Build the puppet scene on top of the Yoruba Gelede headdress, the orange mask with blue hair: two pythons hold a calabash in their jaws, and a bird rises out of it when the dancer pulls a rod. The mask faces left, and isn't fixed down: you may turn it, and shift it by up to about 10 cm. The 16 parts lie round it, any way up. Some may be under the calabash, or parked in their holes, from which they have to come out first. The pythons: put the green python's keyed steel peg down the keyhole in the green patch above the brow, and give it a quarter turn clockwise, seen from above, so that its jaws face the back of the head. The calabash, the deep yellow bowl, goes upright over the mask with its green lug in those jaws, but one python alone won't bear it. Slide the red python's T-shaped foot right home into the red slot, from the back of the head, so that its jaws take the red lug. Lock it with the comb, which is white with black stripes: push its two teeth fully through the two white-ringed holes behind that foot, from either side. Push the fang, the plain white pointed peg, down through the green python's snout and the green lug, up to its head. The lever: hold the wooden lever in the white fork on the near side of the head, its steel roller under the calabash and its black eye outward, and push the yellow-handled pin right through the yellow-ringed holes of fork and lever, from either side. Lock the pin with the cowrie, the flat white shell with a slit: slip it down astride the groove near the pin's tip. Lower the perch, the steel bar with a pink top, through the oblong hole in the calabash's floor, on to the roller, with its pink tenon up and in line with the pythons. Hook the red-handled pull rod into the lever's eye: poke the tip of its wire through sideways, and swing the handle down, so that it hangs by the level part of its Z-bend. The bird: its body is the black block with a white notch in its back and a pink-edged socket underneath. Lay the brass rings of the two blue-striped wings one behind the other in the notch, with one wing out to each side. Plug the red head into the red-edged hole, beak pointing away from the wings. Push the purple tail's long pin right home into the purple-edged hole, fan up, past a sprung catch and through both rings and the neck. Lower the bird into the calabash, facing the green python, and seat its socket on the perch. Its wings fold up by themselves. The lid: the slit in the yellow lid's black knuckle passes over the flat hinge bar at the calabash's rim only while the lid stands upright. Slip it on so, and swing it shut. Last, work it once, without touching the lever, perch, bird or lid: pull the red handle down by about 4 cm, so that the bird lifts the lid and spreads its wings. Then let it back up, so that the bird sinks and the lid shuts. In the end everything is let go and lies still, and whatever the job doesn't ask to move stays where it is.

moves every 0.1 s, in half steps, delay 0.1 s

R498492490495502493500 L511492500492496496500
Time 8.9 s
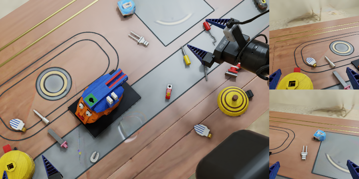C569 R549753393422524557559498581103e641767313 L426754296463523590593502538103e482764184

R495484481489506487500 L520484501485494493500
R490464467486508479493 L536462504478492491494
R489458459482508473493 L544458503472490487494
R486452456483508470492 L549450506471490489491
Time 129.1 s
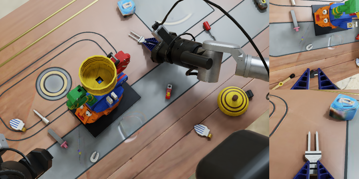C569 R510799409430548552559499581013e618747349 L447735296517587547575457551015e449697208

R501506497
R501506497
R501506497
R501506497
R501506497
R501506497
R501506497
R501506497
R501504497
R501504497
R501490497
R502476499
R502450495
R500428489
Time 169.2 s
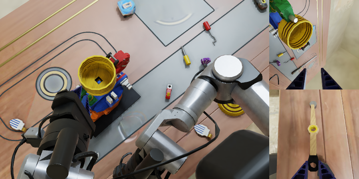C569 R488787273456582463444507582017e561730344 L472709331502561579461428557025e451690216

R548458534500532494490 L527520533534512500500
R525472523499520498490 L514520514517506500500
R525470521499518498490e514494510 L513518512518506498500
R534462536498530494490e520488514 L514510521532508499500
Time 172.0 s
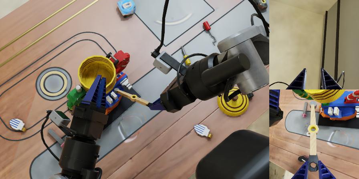C569 R511733328434575497552548571017e605709359 L481718344522479595465407488025e452744212

R482454549476528517490
R481456547476526517490
R473462542476524522490
R464466536477522523490
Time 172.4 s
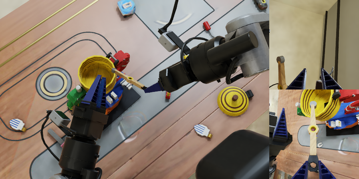C569 R507724337425566499556565552017e609711358 L481718344522479595465407488025e452744212

R455476529477520523490
R449480523475518526490
R450486514477514523490
R458490513482510519490e485540499
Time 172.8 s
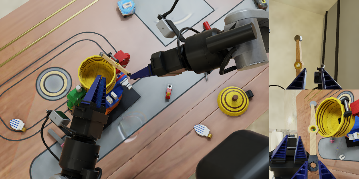C569 R498719343414552500549581532017e610716358 L481718344522479595465407488025e452744212

R465490509485508516490e485534499
R481494505491506510490
R486494503492504507490
R484494502493504509490
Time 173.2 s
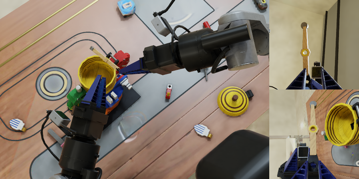C569 R492717345410543501542588522017e608722358 L481718344522479595465407488025e452744212

R482494502493504509490
R485496501494502506490
R487498500494502506490
R486498503494504506490
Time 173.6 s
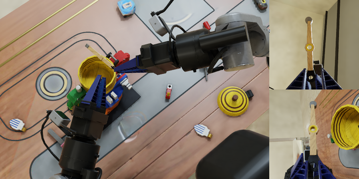C569 R489716346408538502538591517017e607724358 L481718344522479595465407488025e452744212

R487498500493504505490
R489498498495502504490
R493498498
hold
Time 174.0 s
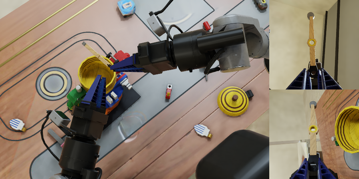C569 R486715347406535503535593513017e606726358 L481718344522479595465407488025e452744213

hold
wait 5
L507496512
L511494526499502496500
L515490531
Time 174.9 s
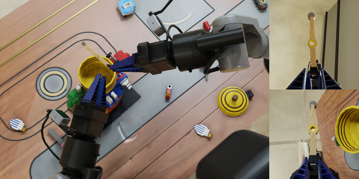C569 R486715347406535503535593512017e606726358 L482718345522479595465407488025e452744214

L512492528
L510494522
L509496518
L505496515
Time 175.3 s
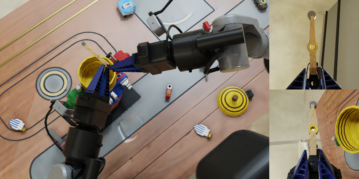C569 R486715347406535503535593512017e606726358 L484716350523479595464408489025e451744220

L507496512
L505496513
L505496513
L505496515
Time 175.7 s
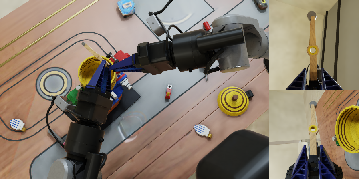C569 R486715347406535503535593512017e606726358 L484716353523479595464408489025e451744223

L505498509
L503498503500500500475
L502500499500500500475
L502498499500502500487
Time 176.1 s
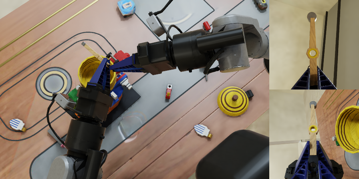C569 R486715347406535503535593512017e606726358 L485716354522480595463408489011e451744224

L504498499500502500492
L504498499500500500492
L502498499500500500491
L504498499
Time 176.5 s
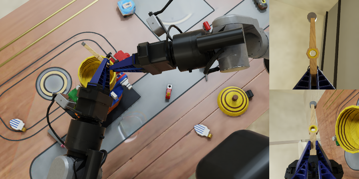C569 R486715347406535503535593512017e606726358 L485716354522480595463408489009e451744224

L504498501
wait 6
R499502498500500500514
R499502498500500500508
R499500498500500500506
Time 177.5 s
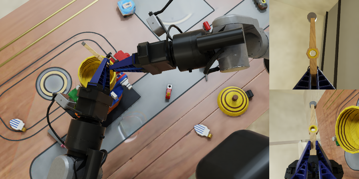C569 R486715347406535503535593512022e606726358 L485715355522480595464408489009e451744225

R501500502
hold
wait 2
R511494502
R522490503
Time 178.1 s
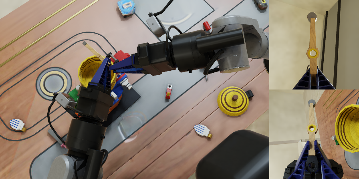C569 R486716346406535502535593512025e607726358 L485715355523479595463408489009e451744225

R539484501
R549482501
R555492512506498500500 L512506481499500503491
R556504524512498498500 L525512463498502505491
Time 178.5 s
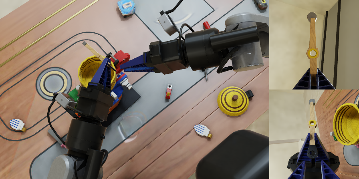C569 R494713346406535502535593513025e613725357 L486716354523480595464407489010e451744224

R560512531514498497500 L536514453496502508491
R565512532516498496500 L539516450496500508491
R567514533516498496500 L543516448496500508491
R540508522508500499500 L525510470
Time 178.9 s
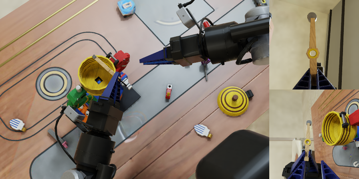C569 R507715352407537503536590523025e625726354 L493719345524483596468406492010e452745217

R540508522508500499500 L523512470498502505491
R556510524514496497500 L530522459496502508491
R567512533516498496500 L539526450497502510491
R540506524508500499500 L523514468
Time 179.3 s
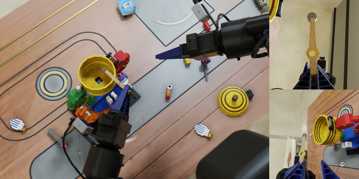C569 R517718356407538504537587532025e633728350 L499723337526487596472404494010e453746210

R540508524508500499500 L518524474498500505491
R554512527512498498500 L523538468495500510491
R565512534514498497500 L531548461493502511491
R540506522508500499500 L519528476496500506491e513512476
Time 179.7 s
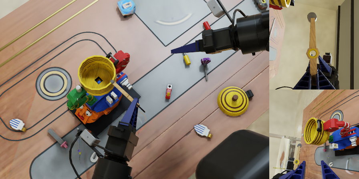C569 R527720361408539506538583540025e638732346 L504728330527490596478403497010e455747204

R542506523508500499500 L510538488496500506491e515516482
R556510526514498497500 L507550489496502508491
R565512534514498497500 L507568489495502510491
R539506520508498499500 L502544493496500508491
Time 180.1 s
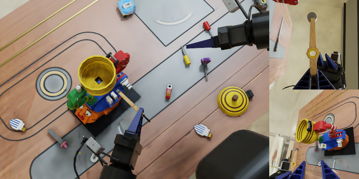C569 R537722366409540508539579548025e641736342 L506737327529495596484401499010e457749200

R540506522508500499500 L496544501495500504491
R556510526512498498500 L494554506496500508491
R562512531512498498500 L493566509495500508491
R542506521508500499500 L496542506
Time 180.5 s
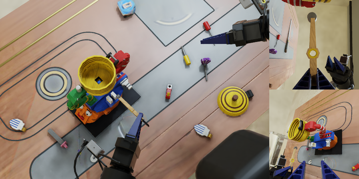C569 R547724370409541510539573556025e643740339 L506748327530499596489401502010e459750198

R533504516506500500500 L494534506498500505491
R533506516506498500500 L495532508
R531506516506498498500 L495530508499500503491
R526504514 L495524508499500503491
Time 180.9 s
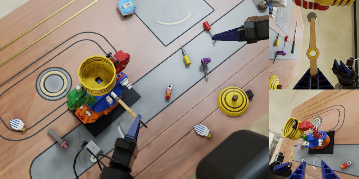C569 R554726374409541511539570560025e644742337 L505755328530502595492400504010e459751199

R521502511504500501500 L496518506
R516502509 L498514505499500503491
R513504508502500499500 L498512505
R513502508504500499500 L498512505499500504491
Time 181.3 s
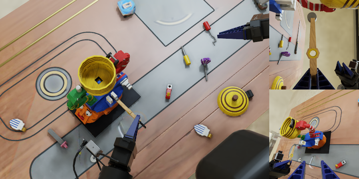C569 R558726375410541511539568562025e645742336 L504759329530503595493400505010e460752199

R515502507 L498512505
R515502507e514492491 L498512505
R511502507502500499500e514492491 L497508503
R506500504 L499504503
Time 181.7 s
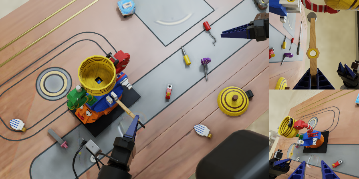C569 R560727376410541512539567564025e646742335 L504761330530504595495400505010e460753200

hold
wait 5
L493500509
L485500516499502498491
L474500529
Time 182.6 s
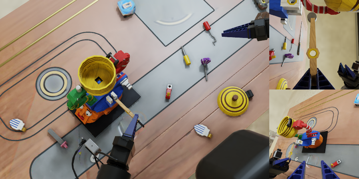C569 R561727377410542512539566564025e647741335 L503762331530503595495400505010e459753201

L466502536497500497491
L466502536497498492491
L470502530499498492491
L482502519502500493491
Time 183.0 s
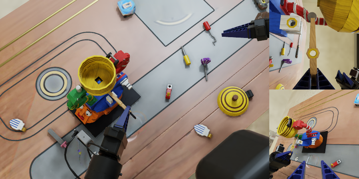C569 R561727377410542512539566564025e647741335 L497762337530503595491401506010e457751207

L485500516502498489491
L484502514503498484491
L484502514505498483491
L486504509503498490491
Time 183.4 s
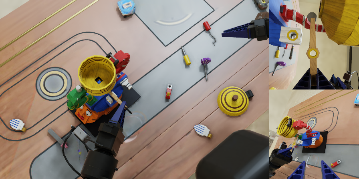C569 R561727377410542512539566564025e647741335 L494762341530499595483402504010e458754210

L489502506501498491491
L488500509502496489491
L489502510502496487491
L486502509502498487491
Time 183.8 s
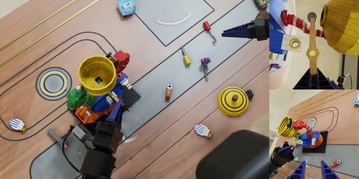C569 R561727377410542512539566564025e647741335 L492762343528495596476403502010e460757211

L488500507503498490491
L493500505
hold
hold
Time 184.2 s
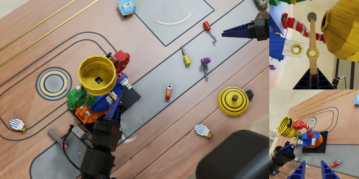C569 R561727377410542512539566564025e647741335 L491762344527492596471404500010e461759212

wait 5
L498502501497500497491
L498504501494500496491
L500506500
L504506501
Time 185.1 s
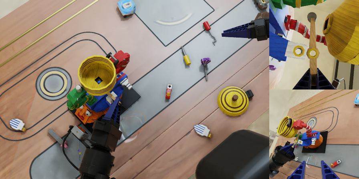C569 R561727377410542512539566564025e647741335 L490763344526494596469405502010e461759212

L501506497
L499504496
L499504496497500503491
L497506499494500506491
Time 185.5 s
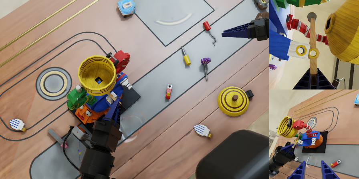C569 R561727377410542512539566564025e647741335 L491764344527494596469405503010e460758212

L500506500490502508491
L500508500488504509491
L500510500486504509491
L500512500486504509491
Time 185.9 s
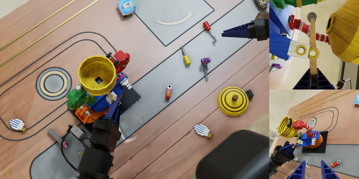C569 R561727377410542512539566564025e647741335 L491764344529501596474404509010e457753212

L500510500486504509491
L501512502486504509491
L500506500492502507491
hold
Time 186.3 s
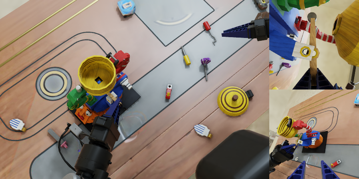C569 R561727377410542512539566564025e647741335 L491766344531511595479404518010e452745215

hold
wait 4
L500504500
L500506500503500503491
L500510500505500507491
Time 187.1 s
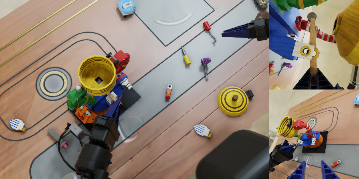C569 R561727377410542512539566564025e647741335 L491766344531512594481404518010e452745215

L500514500507500508491
L501514502507500508491
L501514502507500508491
L500506500506500504491
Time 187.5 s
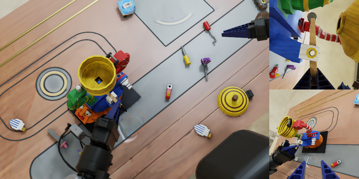C569 R561727377410542512539566564025e647741335 L491769344530509595487402514010e453748214

hold
hold
hold
hold
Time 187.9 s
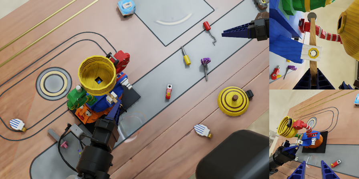C569 R561727377410542512539566564025e647740335 L491769344530508595488402512010e454750214

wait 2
R494506506499502492500
R486510514501506485500
R477516523501508474500
R472522527500510466500
R469524531500512464500
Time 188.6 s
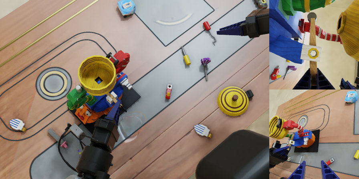C569 R558729380417554516551560562025e647732338 L491769344530508595488401512010e454750214

R469526531500510464500
R467530533502510463500
R467530533501510468500
R480522522501508478500
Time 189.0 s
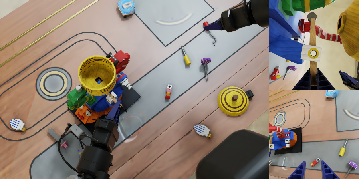C569 R551735387435573522569544557025e643712344 L491769344530508595488401512010e454750214

R479530525500510477505
R467540533502512470505
R471526519501506480500
R470532511500504483500
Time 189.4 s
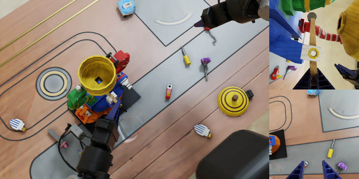C569 R547741393451583527580530552029e632707351 L491769344530508595488401512010e454750214

R476550522502510476500
R470552511501506478500
R481552505502506482500
R487564500504508482500
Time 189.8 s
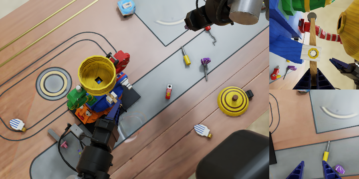C569 R542750396465588531586518547029e620710356 L491769344530508595488401512010e454750214

R487576494503508478500
R489544493502502487500e478498504
R497542486502504489500e490494502
R508552487507508485500
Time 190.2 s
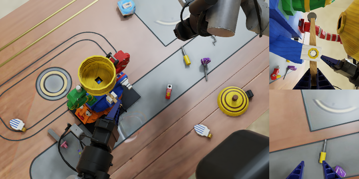C569 R541762396477591534590507543029e614713358 L491769344530508595488401512010e454750214

R503574473506506481500
R502548482504502488500
R505546479505504485500
R510552480508508482500e474506503
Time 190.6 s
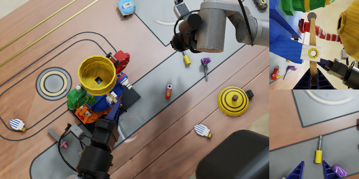C569 R542772393488591539592496538029e610716358 L491769344530508595488401512010e454750214

R506560470506504481500e469504503
R505536483506504487500
R503530484505502490500
R503526486505504490500
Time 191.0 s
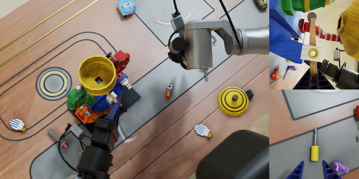C569 R544782389500590543593484533029e606717359 L491769344530508595488401512010e454750214

R503528484503504490500
R502522487504502492500e481486500
R503516490504502492500e484478502
R503510497504500494500
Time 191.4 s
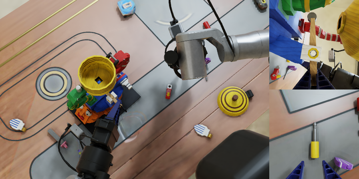C569 R545787386507589545593478530029e602718359 L491769344530508595488401512010e454750214

R500512494502500495500
R500512494
R500512494502502495500e485488499
R502512495e485482499
